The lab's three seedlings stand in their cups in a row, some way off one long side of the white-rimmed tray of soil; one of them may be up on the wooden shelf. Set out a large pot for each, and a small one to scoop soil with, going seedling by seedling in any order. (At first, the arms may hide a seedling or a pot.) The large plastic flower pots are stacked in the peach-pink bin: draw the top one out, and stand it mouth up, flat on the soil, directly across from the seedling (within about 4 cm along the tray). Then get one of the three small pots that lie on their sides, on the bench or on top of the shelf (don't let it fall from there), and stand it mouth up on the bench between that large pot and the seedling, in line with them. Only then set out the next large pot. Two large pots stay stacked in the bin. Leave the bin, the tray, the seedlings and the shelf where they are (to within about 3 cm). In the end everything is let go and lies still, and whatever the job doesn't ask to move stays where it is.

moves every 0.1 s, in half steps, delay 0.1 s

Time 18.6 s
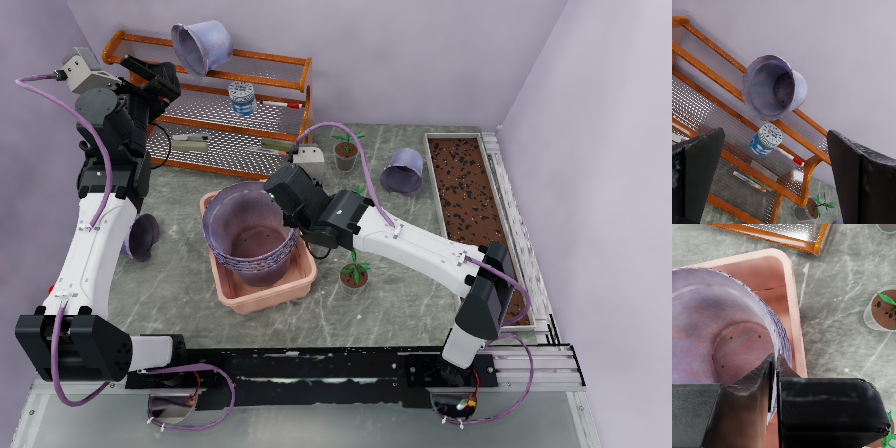C559 R486680372473558577596518520003 L422633412486491599580440506088

R510388497505502506498
R516386495506502508498
R525388490507502510498
R529388486507502510498
R531394485508502511498
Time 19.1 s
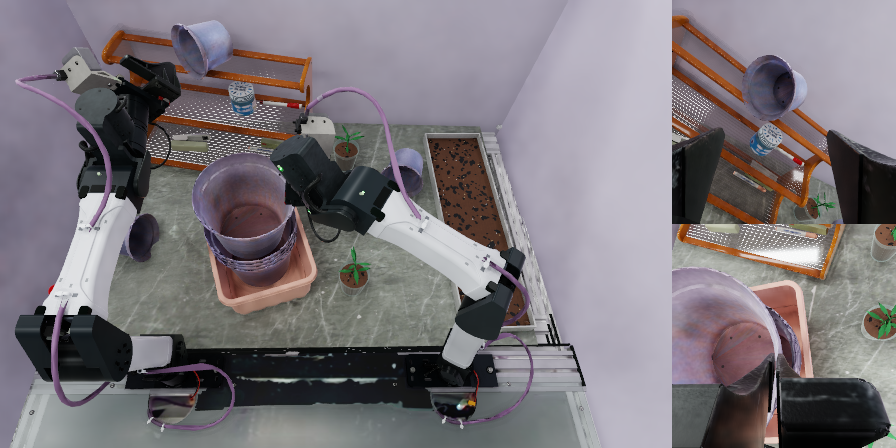C559 R488658371469551580595524521003 L422633412486491599580440506088

R531394485509504513498
R523428491506504508498
R516458495504504505498
R510482500
R504496502
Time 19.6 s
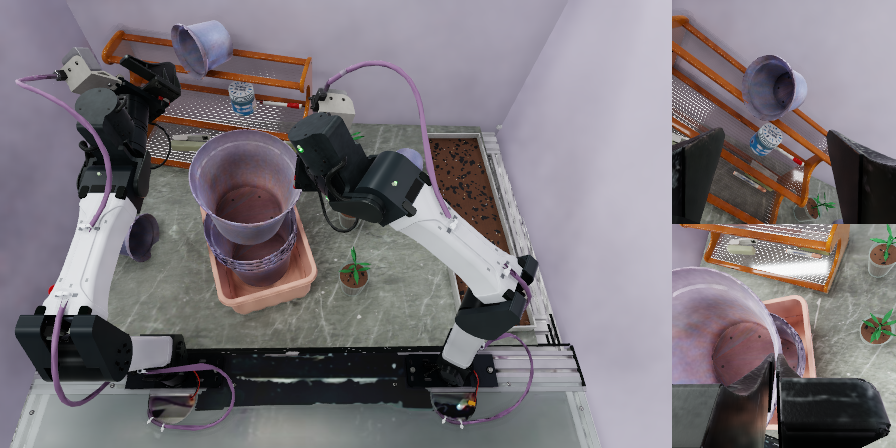C559 R492645369466547581593529522003 L422633412486491599580440506088

R502494503
R501490504
R501490504
R501490504
R501490504
R501490504
R501490504
R500490503
R500490503
R501490504
R502490506
R501490504
R501490504
R501490504
R501490504
R501490504
R501490504
R501490504
R501490504
R500490503
R501490504
R529484513500508500498
R558478522496512495498
R564474523496512495498
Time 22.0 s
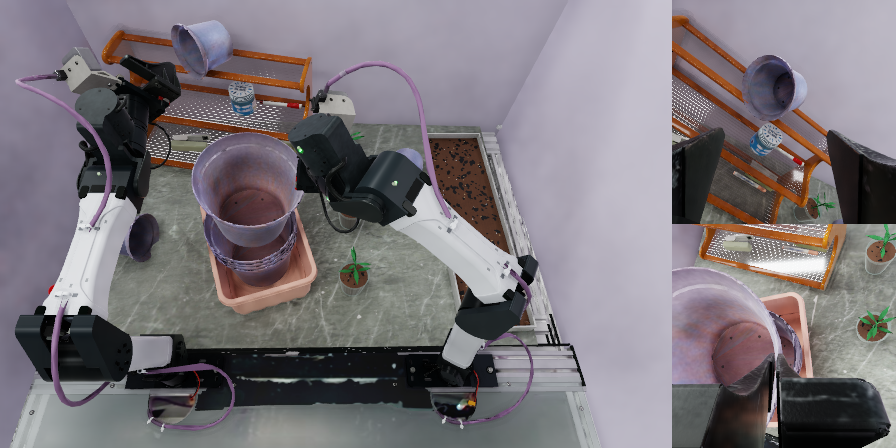C559 R495645370469549581594527520003 L422633412486491599580440506088

R573476526495514494498
R572494524493514490498
R579504524489514485498
R561504520490510490498
R561500522491512491498
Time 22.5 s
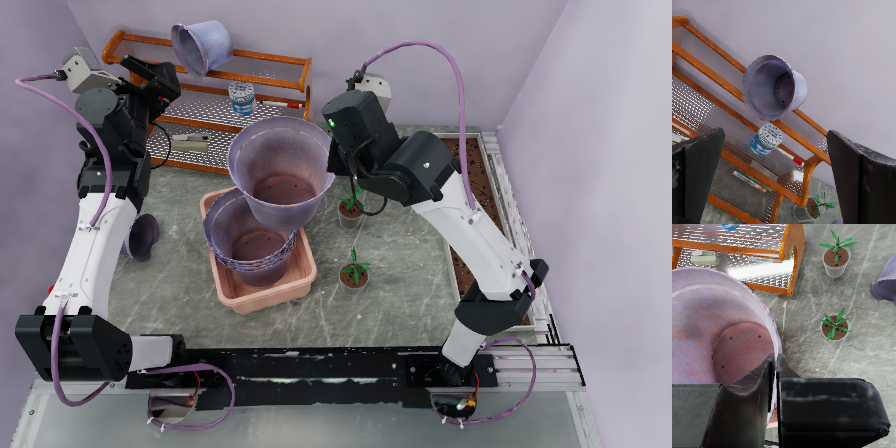C559 R511641376481552583597523508003 L422633412486491599580440506088

R558506529492516493498
R569510536492520493498
R554512533494516495498
R552512537494518495498
R553512538495518496498
